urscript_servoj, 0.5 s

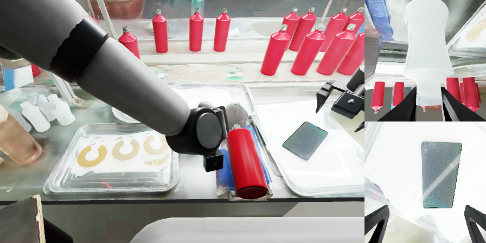R joints -108 63 -112 -80 4 -37 -59, 406 -342 139, -1 0 -100, 76 65 0, 89. L joints -108 28 -114 -129 -41 40 -63, 415 26 114, 69 18 -70, -25 97 0, 26. Torso joints 535. Base. Camera 66 63 467, 71 0 -70, 0 -100 -1
servoj([-1.8814, 1.0915, -1.9597, -1.4003, 0.0709, -0.6485, -1.0363]) # right
rq_move(3) # right
servoj([-1.8821, 0.4843, -1.9921, -2.2558, -0.7175, 0.6949, -1.0938]) # left
rq_move(182) # left
set_torso([0.535])
set_base([0.000, 0.000, 0.0000])

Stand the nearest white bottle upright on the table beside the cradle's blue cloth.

rq_move(0) # right
servoj([-1.8719, 0.4752, -1.9995, -2.2488, -0.7209, 0.6995, -1.0808]) # left
rq_move(99) # left
set_base([0.000, 0.000, 0.0002])
